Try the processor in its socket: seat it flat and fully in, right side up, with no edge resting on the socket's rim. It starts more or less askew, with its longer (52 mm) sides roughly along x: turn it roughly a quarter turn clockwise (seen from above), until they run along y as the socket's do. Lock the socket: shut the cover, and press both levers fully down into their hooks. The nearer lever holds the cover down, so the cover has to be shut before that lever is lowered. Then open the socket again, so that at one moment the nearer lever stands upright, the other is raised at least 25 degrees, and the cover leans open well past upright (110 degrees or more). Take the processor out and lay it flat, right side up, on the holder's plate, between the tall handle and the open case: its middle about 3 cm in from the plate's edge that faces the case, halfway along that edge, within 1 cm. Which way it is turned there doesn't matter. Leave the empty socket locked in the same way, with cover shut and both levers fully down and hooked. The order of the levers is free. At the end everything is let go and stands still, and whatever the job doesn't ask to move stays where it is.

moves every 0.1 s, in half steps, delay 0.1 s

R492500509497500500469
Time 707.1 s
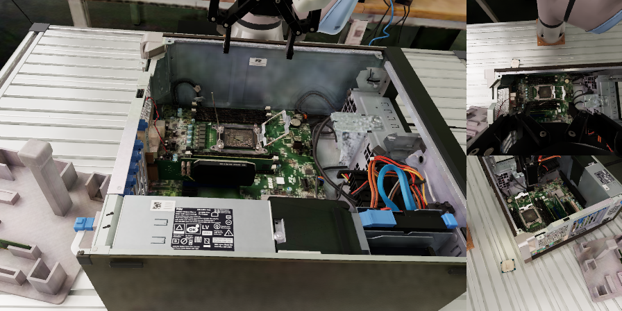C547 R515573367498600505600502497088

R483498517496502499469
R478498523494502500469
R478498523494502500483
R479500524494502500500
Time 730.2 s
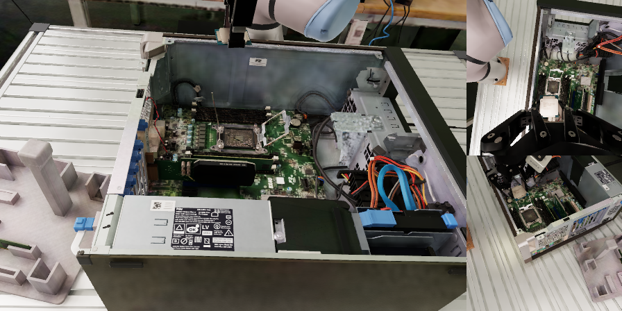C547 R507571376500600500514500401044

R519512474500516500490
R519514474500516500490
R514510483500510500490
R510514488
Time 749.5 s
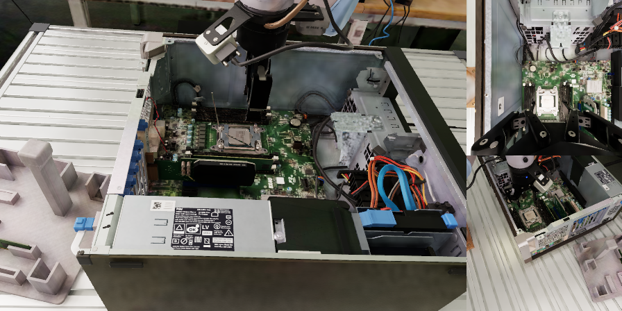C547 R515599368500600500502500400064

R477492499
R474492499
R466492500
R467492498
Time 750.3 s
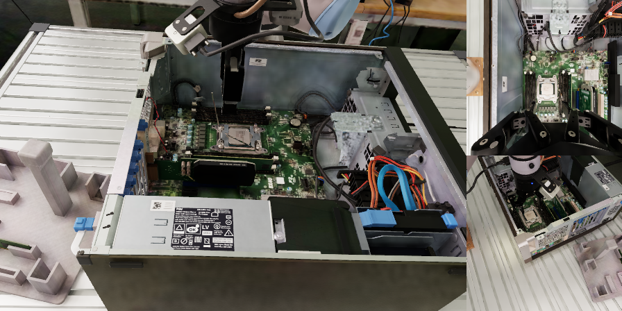C547 R506596368500600500502500400064

R466500500
R469500499
R472500499
R476498498
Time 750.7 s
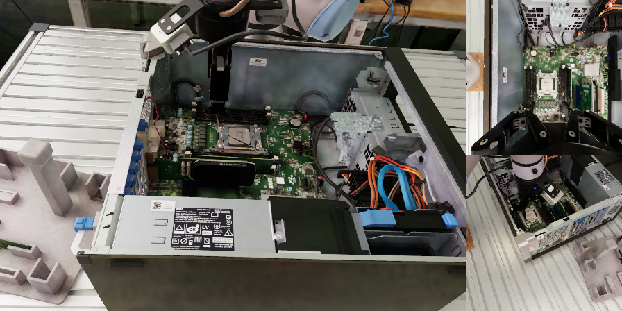C547 R501596368500600501502501400064

R477502499
R480506499
R483508498
R486508498
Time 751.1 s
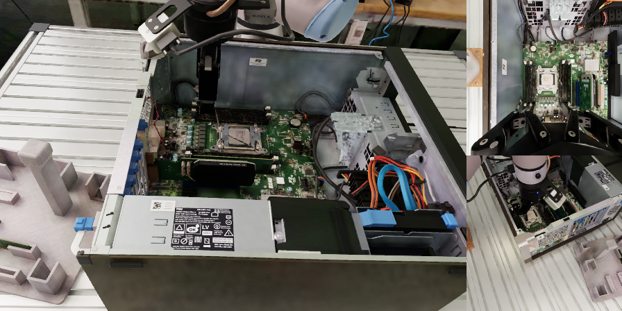C547 R497596368500600500502500400064

R487508500
R487508500
R490506499
R494508500
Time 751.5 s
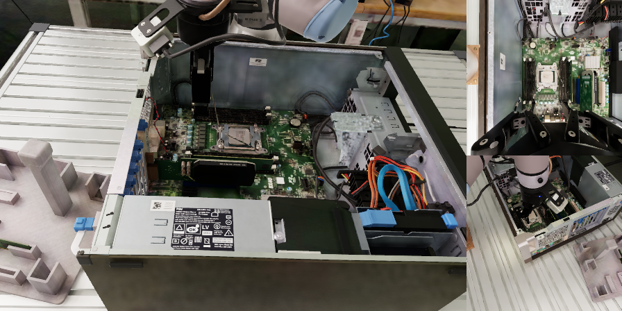C547 R495597368500600500502500400064

R499510502
R499512502
R500510500
R500508500
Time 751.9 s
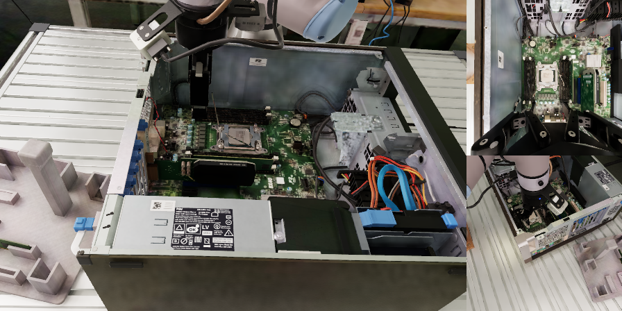C547 R494599368500600500502500400064

R500508500
R502508501
R500508500
R502506501
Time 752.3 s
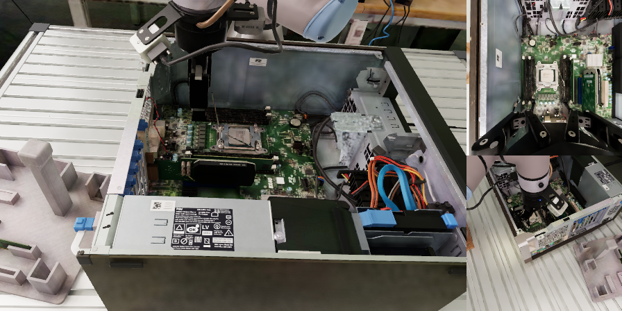C547 R494600368500600500502500400064

R500506500
R502506501
R500506500
R500508500
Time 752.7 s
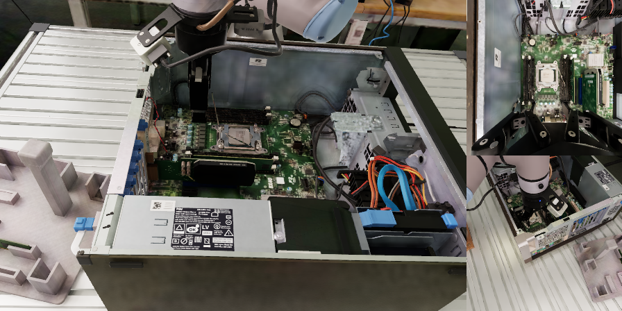C547 R494601368500600500502500400064

R500508500
R500508500
R500506500
R500504500
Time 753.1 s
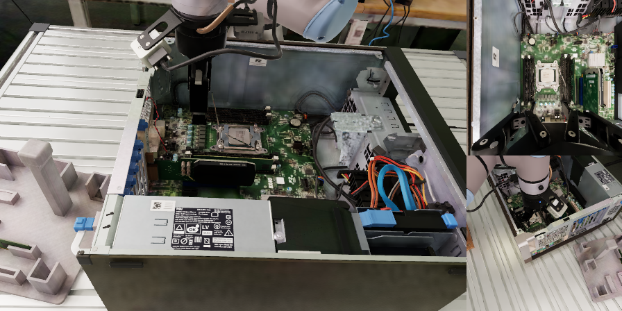C547 R494602368500600500502500400064

hold
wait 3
R513502500
R524502500
R531502501
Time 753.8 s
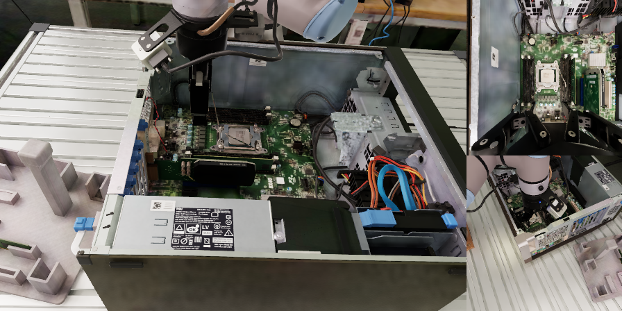C547 R495603368500600501502501400064

R528502501
R526502501
R524500500
R521500500
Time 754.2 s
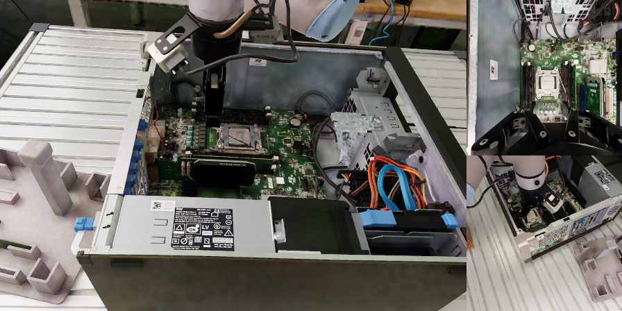C547 R500603368500600501502501400064

R516500500
R513502500
R513500500
R516500500
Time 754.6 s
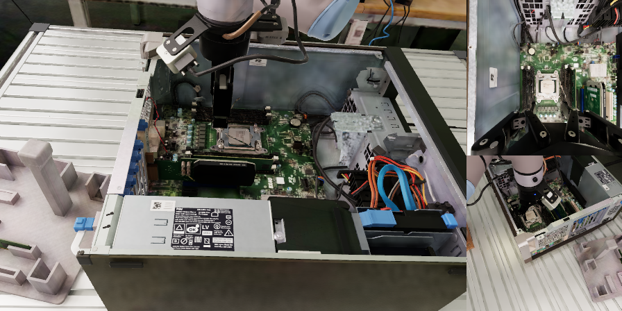C547 R503603368500600501502501400064

R514500499
R513502500
R510502501
R510502501
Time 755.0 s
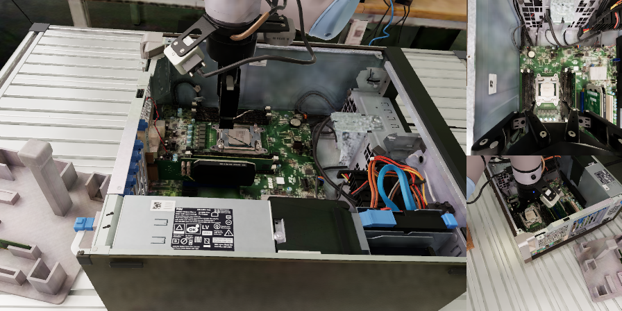C547 R505604368500600500502500400064

R506500500
R506500500
R506500500
R507502501
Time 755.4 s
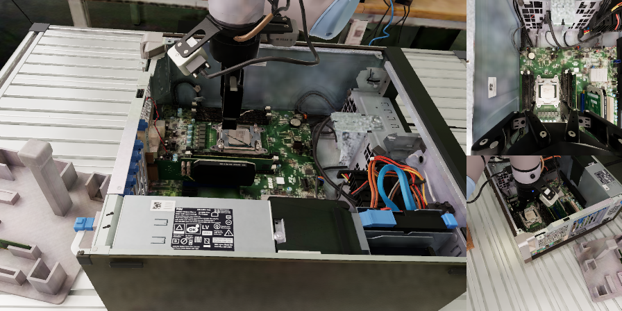C547 R507604368500600500502500400064

R507502501
R506502500
R506500500
R506500500
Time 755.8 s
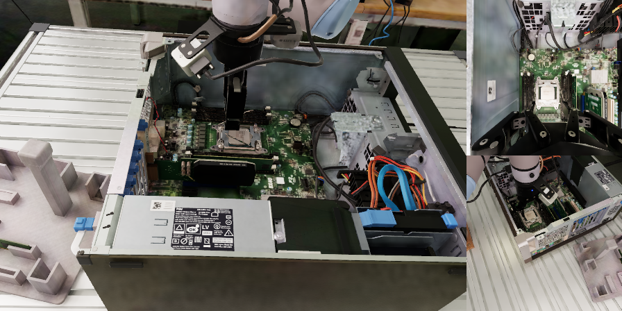C547 R508604368500600500502500400064

R506502500
R506502500
R504502501
R504502501
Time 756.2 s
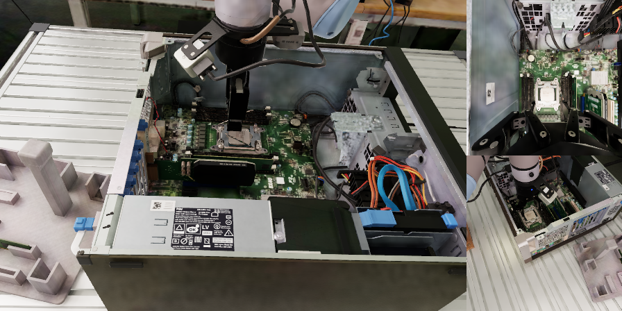C547 R509605368500600500502500400064

R506500500
R506500500
R506502500
hold
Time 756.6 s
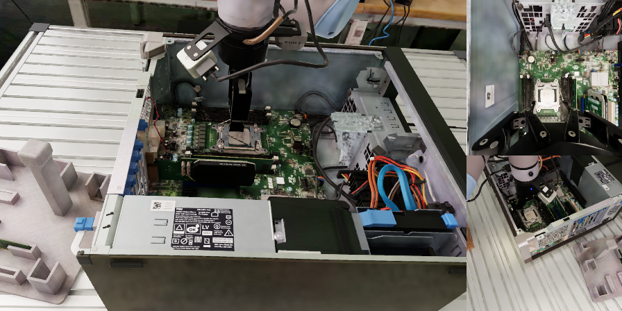C547 R510605368500600500502500400064

hold
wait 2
R507506501
R514512502
R518514500
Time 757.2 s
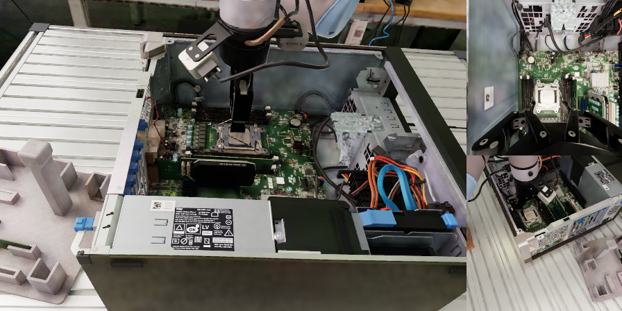C547 R511606368500600500502500400064

R513510500
R507512501
R503516500
R501518498
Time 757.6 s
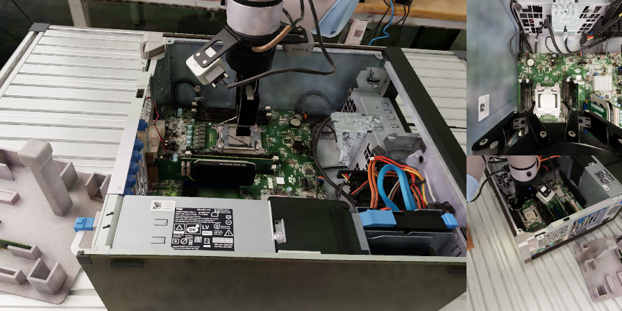C547 R513608368500600500502500400064

R500514500
R502512501
R500510500
R500510500
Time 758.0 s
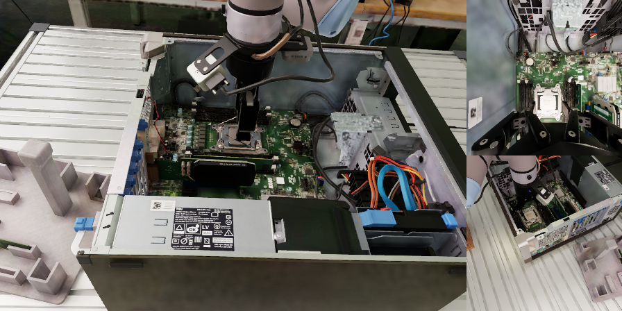C547 R513610368500600500502500400064

R500510500
R500510500
R500508500
R500506500
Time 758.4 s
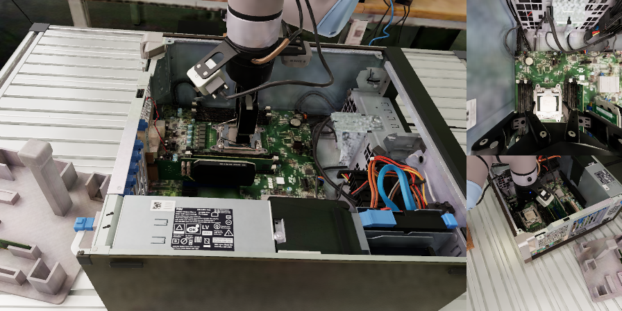C547 R513612368500600500502500400064

R500506500
R500506500
R500506500
R502506501
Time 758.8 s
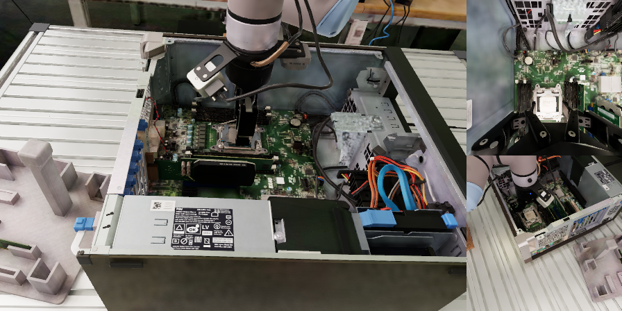C547 R513613368500600500502500400064

R502506501
R502506501
R500506500
R500508500
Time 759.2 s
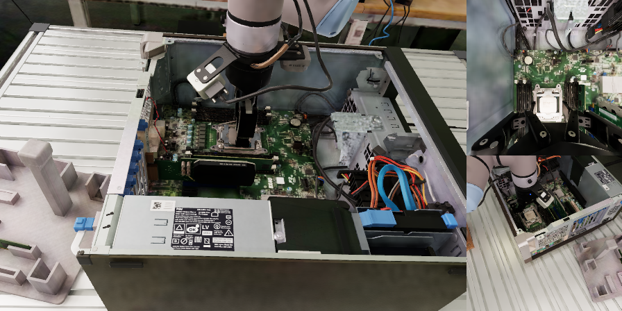C547 R513614368500600500502500400064

R500508500
R502506501
R502506501
R502504501
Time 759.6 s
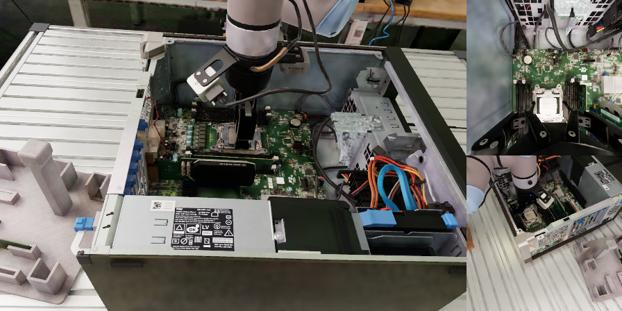C547 R513615368500600500502500400064

hold
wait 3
R500502500
R500504500
R500504500
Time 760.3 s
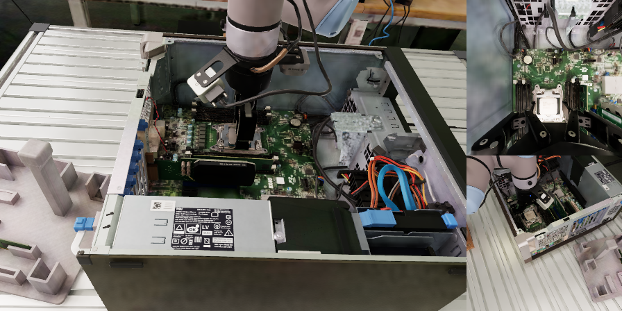C547 R513616368500600500502500400064

hold
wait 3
R500502500
hold
hold
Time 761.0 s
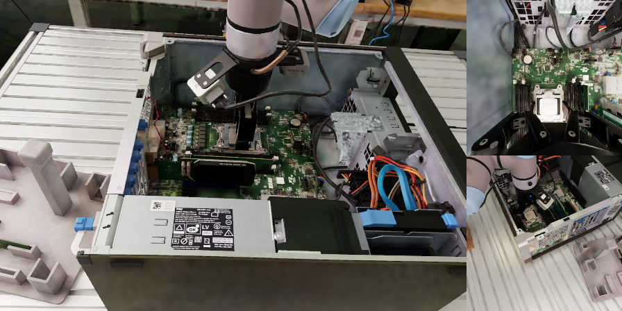C547 R513616368500600500502500400064

hold
hold
R500502500
hold
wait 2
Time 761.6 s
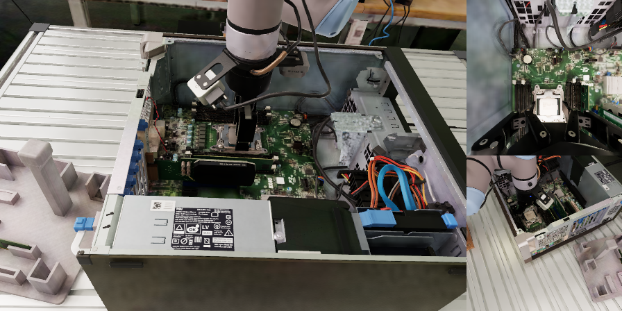C547 R513617368500600500502500400064

hold
hold
R500502500
R500504500
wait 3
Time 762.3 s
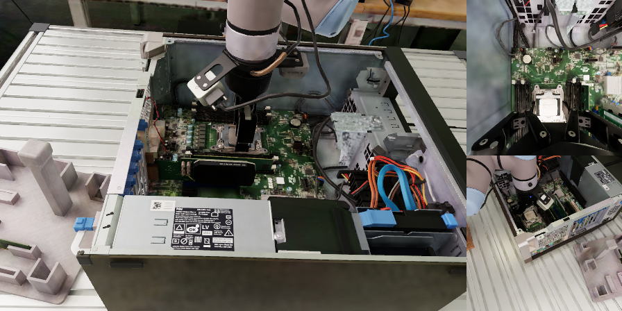C547 R513617368500600500502500400064

hold
hold
hold
R499502502
hold
hold
hold
hold
hold
hold
R500502500
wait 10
R500502500
hold
hold
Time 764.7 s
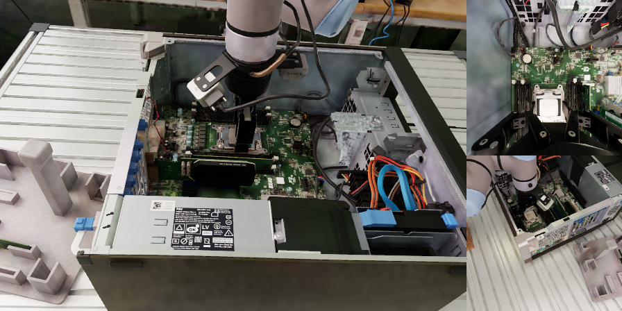C547 R513618368500600500502500400064

hold
hold
hold
hold
R500502500
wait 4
R500500500
R500500500
